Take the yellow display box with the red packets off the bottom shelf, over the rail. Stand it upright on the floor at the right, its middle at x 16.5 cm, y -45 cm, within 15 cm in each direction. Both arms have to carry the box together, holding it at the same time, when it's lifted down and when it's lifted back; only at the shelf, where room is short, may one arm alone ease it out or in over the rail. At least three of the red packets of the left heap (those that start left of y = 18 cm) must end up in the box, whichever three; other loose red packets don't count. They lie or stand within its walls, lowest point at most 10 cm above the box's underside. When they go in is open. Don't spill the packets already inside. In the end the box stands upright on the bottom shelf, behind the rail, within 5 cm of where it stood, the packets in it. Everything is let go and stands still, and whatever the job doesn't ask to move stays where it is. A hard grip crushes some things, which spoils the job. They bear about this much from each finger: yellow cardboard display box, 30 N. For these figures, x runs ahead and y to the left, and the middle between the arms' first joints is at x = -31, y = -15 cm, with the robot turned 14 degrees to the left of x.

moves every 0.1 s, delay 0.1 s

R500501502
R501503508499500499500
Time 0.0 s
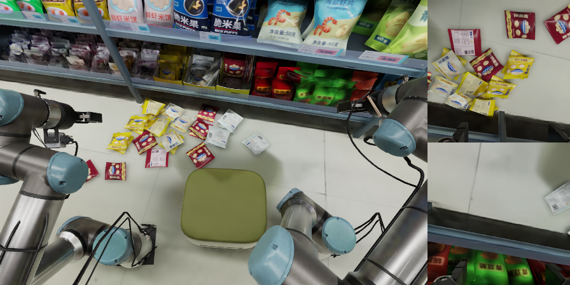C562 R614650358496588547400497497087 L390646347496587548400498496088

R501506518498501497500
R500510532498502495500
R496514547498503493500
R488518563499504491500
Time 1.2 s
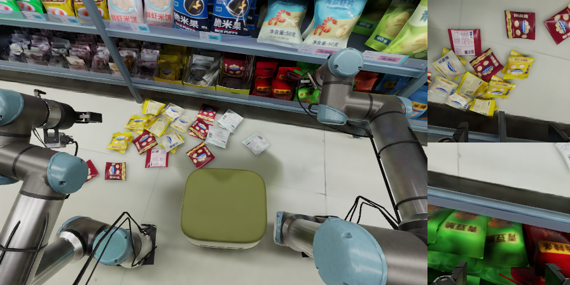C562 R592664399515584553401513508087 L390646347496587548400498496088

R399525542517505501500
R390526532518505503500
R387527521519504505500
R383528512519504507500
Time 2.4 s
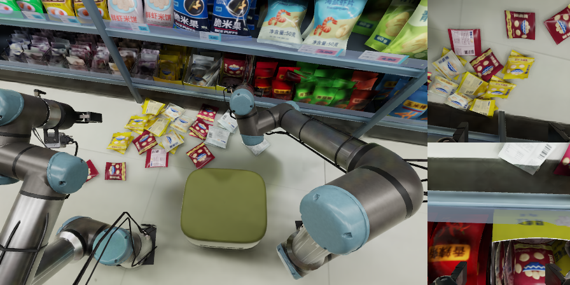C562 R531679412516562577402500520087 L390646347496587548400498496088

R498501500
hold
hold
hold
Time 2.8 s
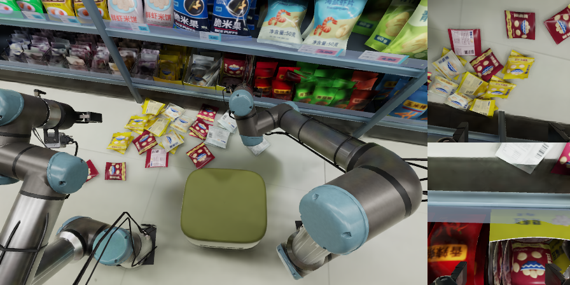C562 R530679412515562577402500519087 L390646347496587548400498496088

hold
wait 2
R504502504497500500460
R508504508495501500460
R512507512493501501460
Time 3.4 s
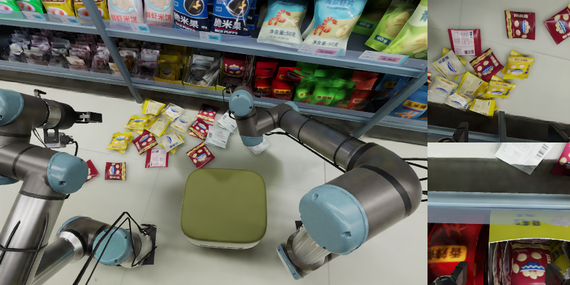C562 R530680412515562577402500519087 L390646347496587548400498496088

R514507515492501501490
R515508516491500502460
R515508515491500502460
R514509516493500501470
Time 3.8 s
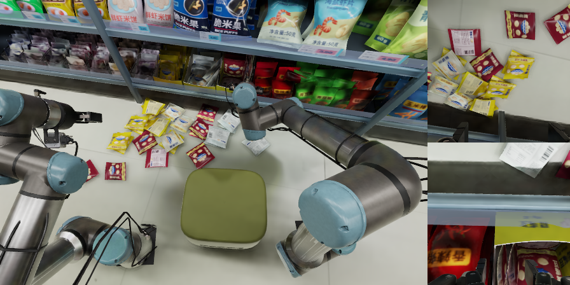C562 R533682415515567573402500520047 L390646347496587548400498496088

R513510516495500501470
R511510516497500500478
R510510516499500500491
R509510515
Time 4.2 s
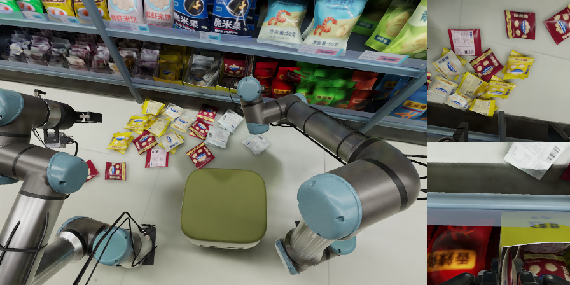C562 R536684419514571569402500520018 L390646347496587548400498496088

R507507512
R506507511
R504507510
R503507510
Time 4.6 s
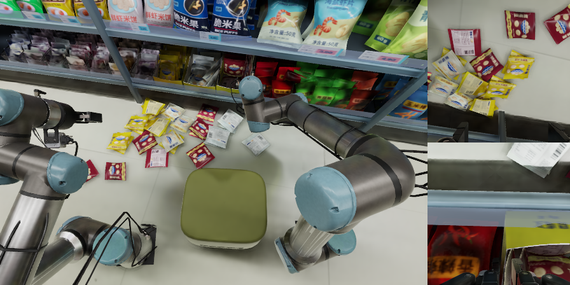C562 R538687422514571569402500520017 L390646347496587548400498496088

R502507510
R502506509
R502505508
R502505508
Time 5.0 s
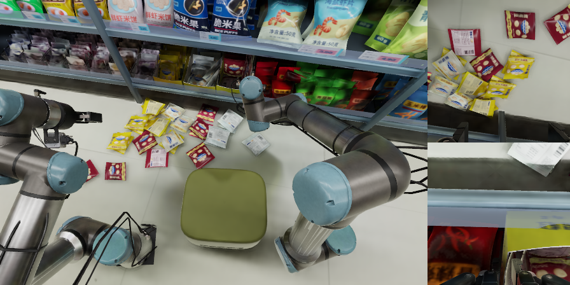C562 R539689424514571569402500520017 L390646347496587548400498496088

R502504507
R501504507
R501503506
R501503506
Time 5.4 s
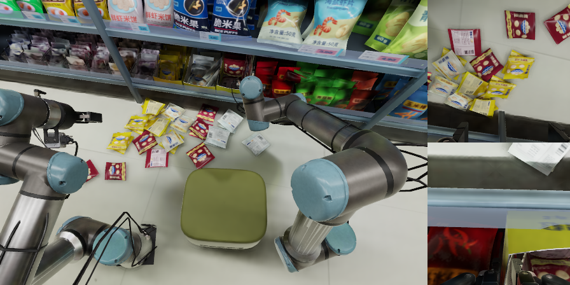C562 R539690425514571569402500520017 L390646347496587548400498496088

R501502505
R501502505
R501502504
R501502504
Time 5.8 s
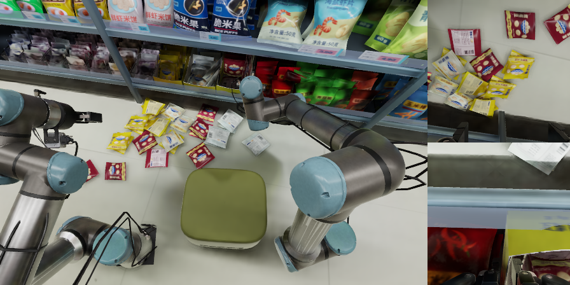C562 R539691426514571569402500520017 L390646347496587548400498496088

R501501504
R501501504
R501501504
R501501504
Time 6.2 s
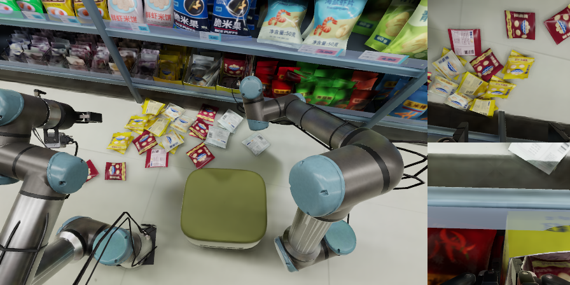C562 R539692427514571569402500520017 L390646347496587548400498496088

R501501504
R501501504
R501501504
R501501504500500500492
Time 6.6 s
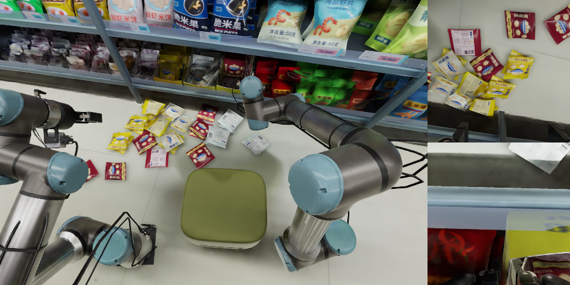C562 R540693427514571569402500520017 L390646347496587548400498496088

R501500503500500500492
R500499502500500500492
R500499502
hold
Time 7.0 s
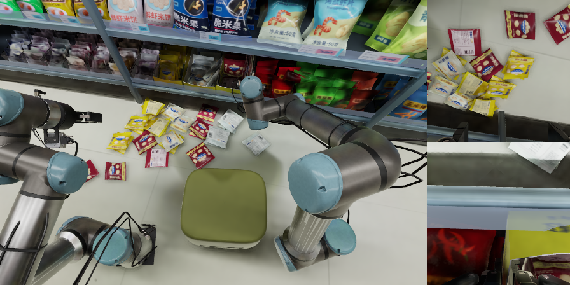C562 R540693428514571569402500520010 L390646347496587548400498496088

hold
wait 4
R500500500500500500493
R500500500500500500493
R500500500500500500493
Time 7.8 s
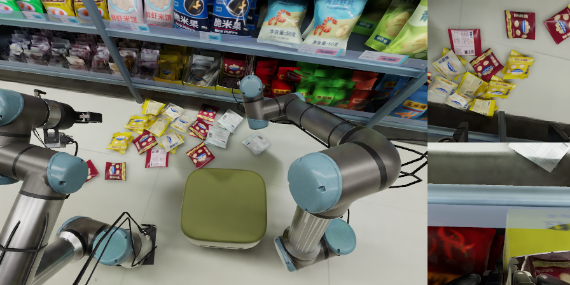C562 R540693428514571569402500520009 L390646347496587548400498496088

hold
hold
hold
hold
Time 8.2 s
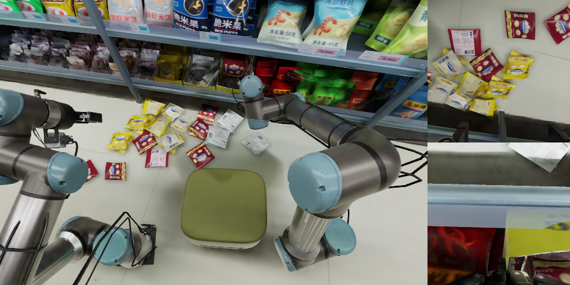C562 R540693428514571569402500520003 L390646347496587548400498496088

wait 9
R500494502
R500489504
R500483506
R500479507
R500475508
R499474508
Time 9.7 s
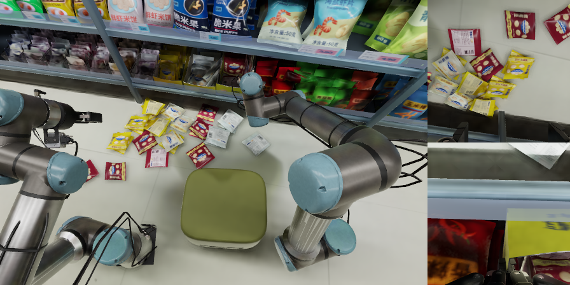C562 R540690430514571569402501520003 L390646347496587548400498496088

R499476507
R500477506
R500477505
R500481497
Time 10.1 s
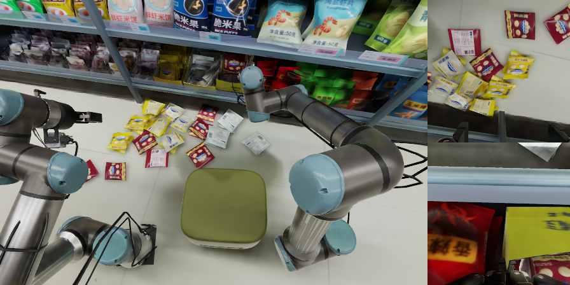C562 R540685431514571569402501520003 L390646347496587548400498496088

R499484490
R498488484
R498491479
R497494477
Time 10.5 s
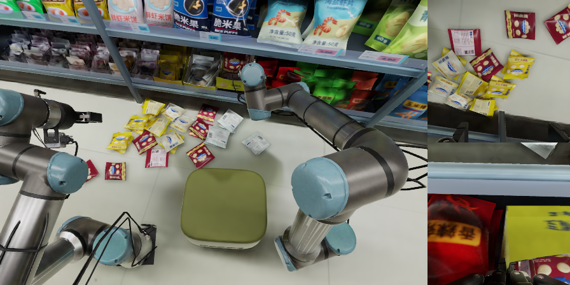C562 R540681430514571569402500520003 L390646347496587548400498496088

R497496476
R496497476
R496498475
R495498475
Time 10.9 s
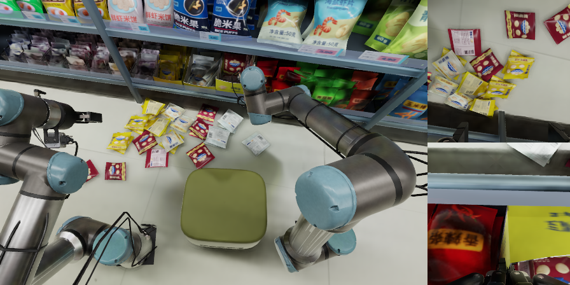C562 R539680425514571569402500520003 L390646347496587548400498496088

R495499475
R495499476
R495499475
R495499475
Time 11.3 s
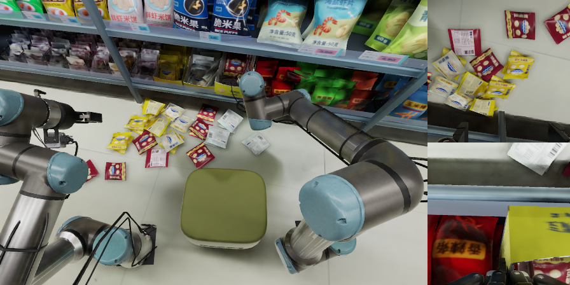C562 R538680419514571569402501520003 L390646347496587548400498496088

R495498475
R495498475
R495498475
R495499475
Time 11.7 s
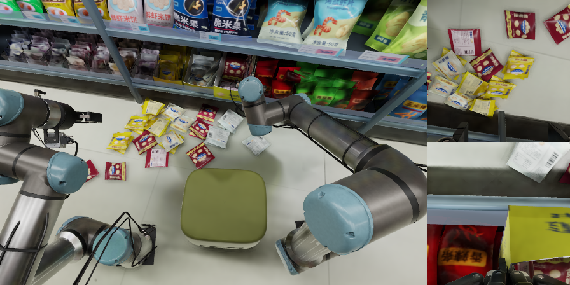C562 R537680413514571569402500520003 L390646347496587548400498496088

R495498476
R495498477
R496498479
R496497480
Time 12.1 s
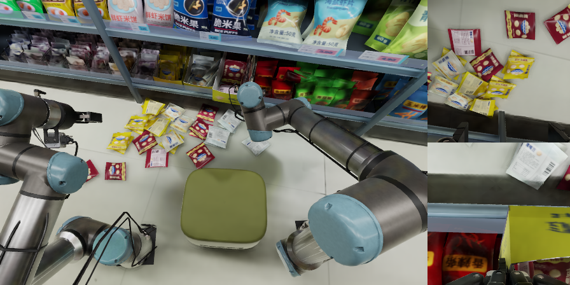C562 R535680408514571569402500520003 L390646347496587548400498496088

R497497482
R497497484
R497498485
R497498486
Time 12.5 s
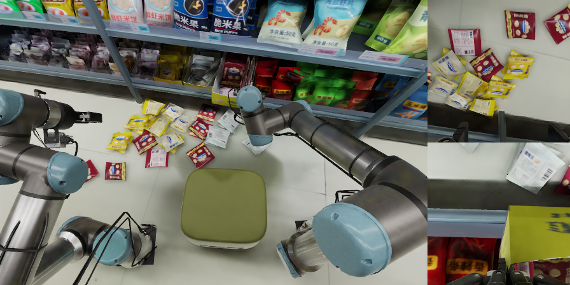C562 R535679404514571569402500520003 L390646347496587548400498496088

R497498487
R498498489
R498498490
R498498491
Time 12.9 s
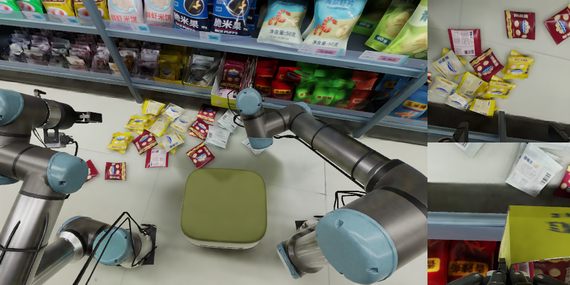C562 R534679401514571569402500520003 L390646347496587548400498496088

R498499491
R499499492
R499499493
R499499494
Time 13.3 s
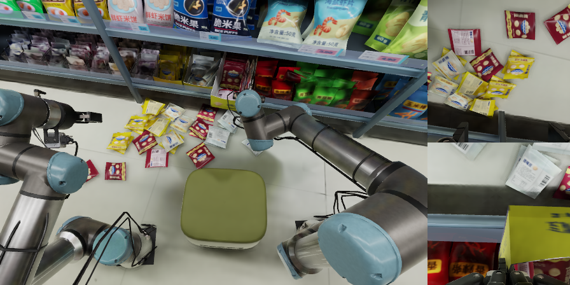C562 R534679399514571569402500520003 L390646347496587548400498496088

R499499496500500500514
R499499497500500500509
R499499498500500500509
R500499498500500500509
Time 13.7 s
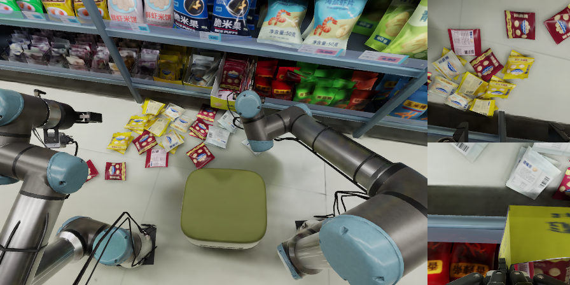C562 R534679398514571569402500520007 L390646347496587548400498496088

hold
hold
hold
hold
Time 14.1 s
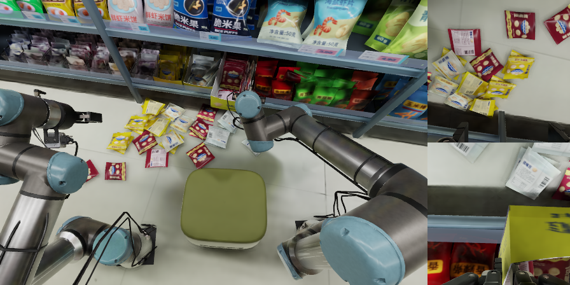C562 R534678398514571569402500520012 L390646347496587548400498496088

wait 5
R500500500500500500509
R500500500500500500509
R500501500493500502509
R500501501486500503509
R500500501479500505500
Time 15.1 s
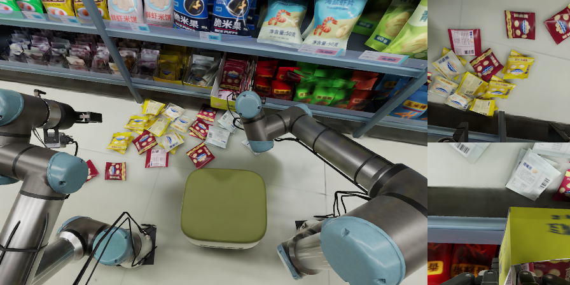C562 R534679398514572568402501520019 L390646347496587548400498496088

R500499501474500506500
R500499501472500506500
R500499500470500506500
R500500500470500506500
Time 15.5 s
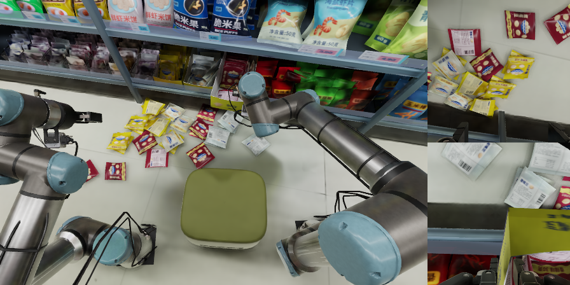C562 R533679398510585552402500519021 L390646347496587548400498496088

R500499500469500506500
R500499500469500506500
R500499500469500506500
R501499500469501506500
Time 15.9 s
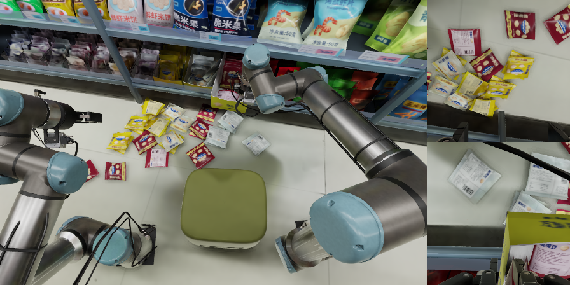C562 R533679398506596529402500519021 L390646347496587548400498496088

R501499500470501506500
R501500500477501505500
R500501500484500503500
R500501500491500502492
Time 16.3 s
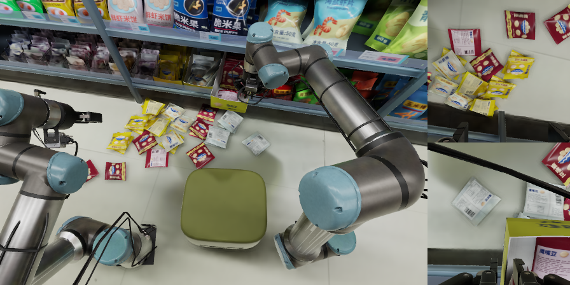C562 R534679398501600505402500520021 L390646347496587548400498496088

R500501500496500501492
R500501500498500501492
hold
hold
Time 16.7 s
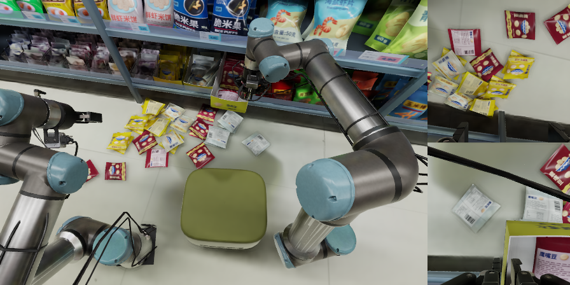C562 R534680398500600500402500520014 L390646347496587548400498496088

hold
hold
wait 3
R500499500500500499495
R500499500500500499495
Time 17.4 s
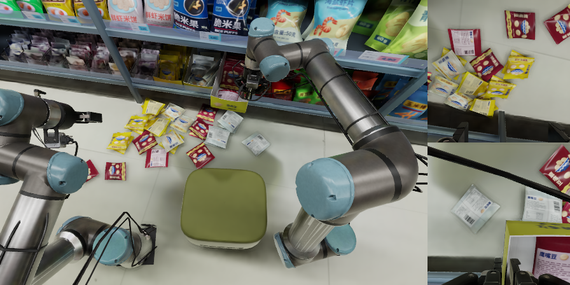C562 R534680398499600499402500520012 L390646347496587548400498496088

R500499500500500499495
hold
hold
hold
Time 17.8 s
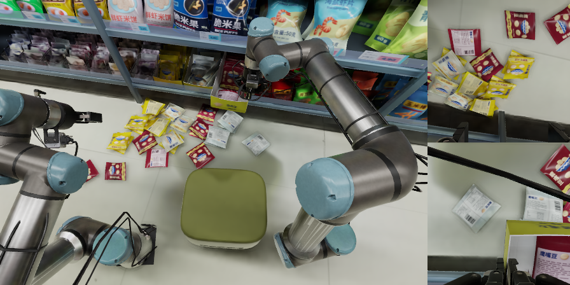C562 R534679398500600499402500520007 L390646347496587548400498496088

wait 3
R500500500500500501495
R500500500500500501495
R500500500500500501495
hold
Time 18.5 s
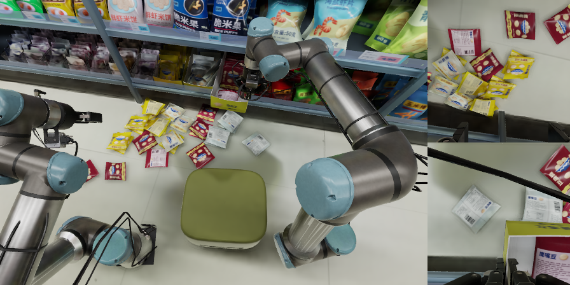C562 R533679398500600499402500520006 L390646347496587548400498496088

hold
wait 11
R499502494
R498503489
R497504483
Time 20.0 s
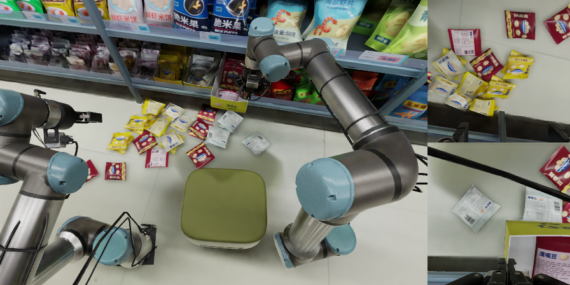C562 R534679398500600499402500520003 L390646347496587548400498496088

R496506479
R496506477
R496506476
R496506477
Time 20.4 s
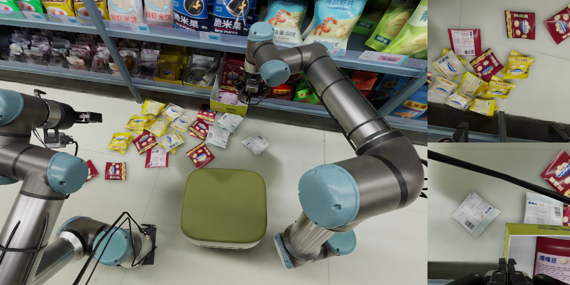C562 R533680393500600499402500520003 L390646347496587548400498496088

R496506477
R496506478
R497506479
R497505480
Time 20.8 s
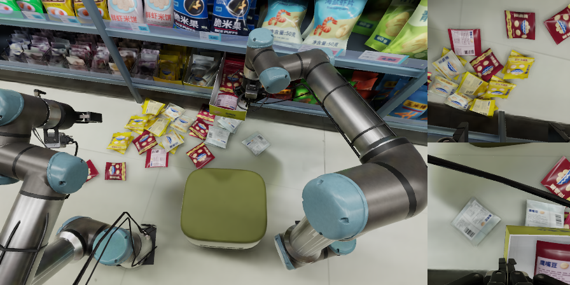C562 R532682388500600499402500520003 L390646347496587548400498496088

R497505482
R497505483
R497504485
R498504486
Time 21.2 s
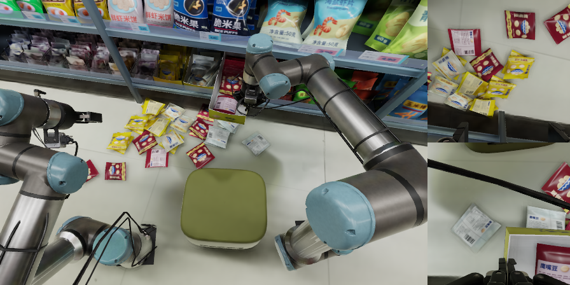C562 R531683383500600499402500520003 L390646347496587548400498496088

R498503488
R498503489
R498503491
R498503492
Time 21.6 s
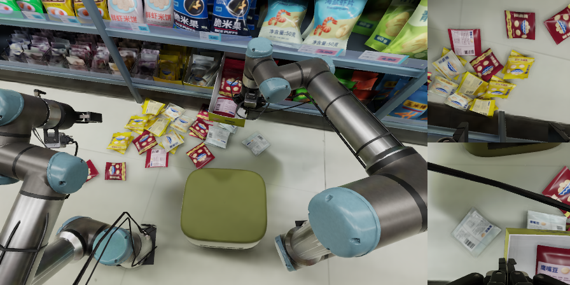C562 R531683380500600499402500520003 L390646347496587548400498496088

R498502493
R499502494
R500502494
R501501494
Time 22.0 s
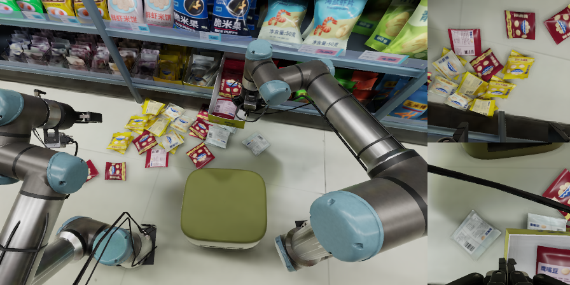C562 R531684378500600499402500520003 L390646347496587548400498496088

R501501495
R501501495
R501501496
R501501496
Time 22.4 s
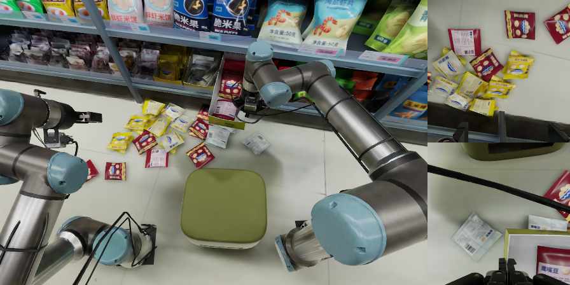C562 R531684377500600499402500520003 L390646347496587548400498496088

R501501496
R501501496
R501501496
R501501497
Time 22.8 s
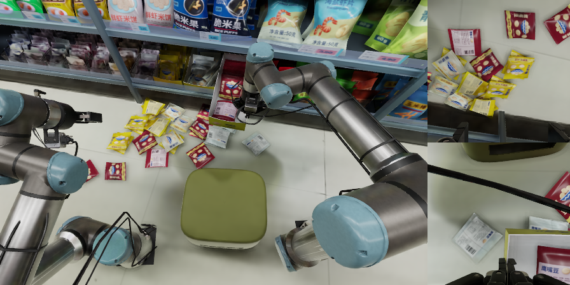C562 R531684376500600499402500520003 L390646347496587548400498496088

R501501497
R501501497
R501501497
R501501497
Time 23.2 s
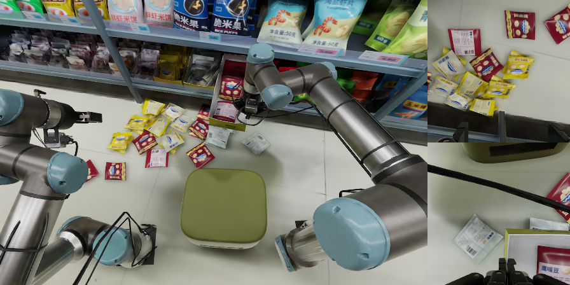C562 R532684375500600499402500520003 L390646347496587548400498496088

R501501498
hold
hold
hold
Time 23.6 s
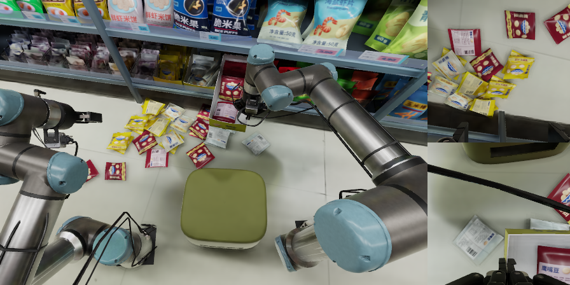C562 R532684374500600499402500520003 L390646347496587548400498496088

hold
L503499504
L513495517499501500500
L529490536499503499500
L550485558498505499500
L574484580497507499500
L600486597496508499500
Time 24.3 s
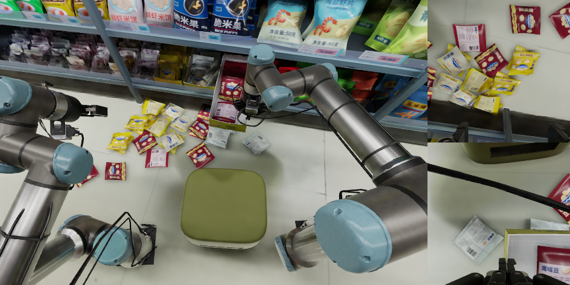C562 R532684374499600499402500520003 L396644355498588548400498499088

L585490579497506499500
L604496586497507499500
L579499562498505499500
L603506571497507499500
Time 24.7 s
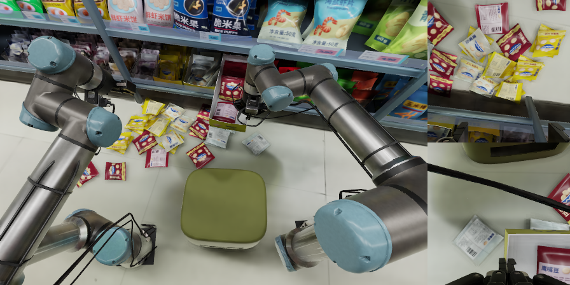C562 R532684374499600499402500520003 L417641375501589545400499504088

L627514576496508500500
L608514562497506500500
L629523563497507500500
L596519544498505500500
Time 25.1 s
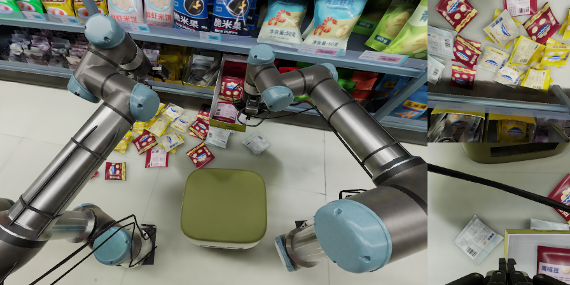C562 R532684374499600499402500520003 L443643392504590542401500510088

L614527544498506500500
L624534541497506500500
L602529531498505500500
L605533527498505500500
